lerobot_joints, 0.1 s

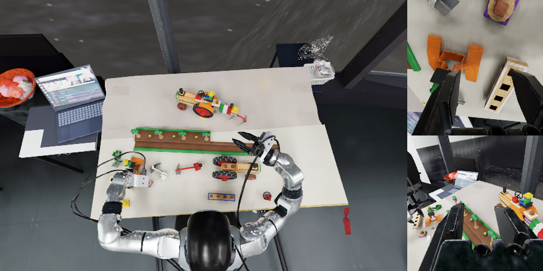R joints -55 -60 -13 -5 78 63 26, 345 -116 337, 61 79 -6, 78 -61 -14, 35. L joints -23 95 -25 7 2 -11 -66, 258 341 75, 21 5 -98, -96 17 -20, 53. Camera 77 4 1031, 37 1 -93, -3 -100 -2
{"right_j1.pos": -54.8, "right_j2.pos": -60.2, "right_j3.pos": -12.5, "right_j4.pos": -5.4, "right_j5.pos": 77.7, "right_j6.pos": 62.6, "right_j7.pos": 25.7, "right_grip.pos": 42, "left_j1.pos": -22.6, "left_j2.pos": 94.7, "left_j3.pos": -25.4, "left_j4.pos": 6.6, "left_j5.pos": 1.7, "left_j6.pos": -10.5, "left_j7.pos": -66.2, "left_grip.pos": 64}

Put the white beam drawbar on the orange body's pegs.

{"right_j1.pos": -54.8, "right_j2.pos": -60.2, "right_j3.pos": -12.5, "right_j4.pos": -5.4, "right_j5.pos": 77.7, "right_j6.pos": 62.6, "right_j7.pos": 25.7, "right_grip.pos": 41, "left_j1.pos": -21.6, "left_j2.pos": 96.9, "left_j3.pos": -27.4, "left_j4.pos": 7.6, "left_j5.pos": 9.0, "left_j6.pos": -15.0, "left_j7.pos": -65.0, "left_grip.pos": 65}
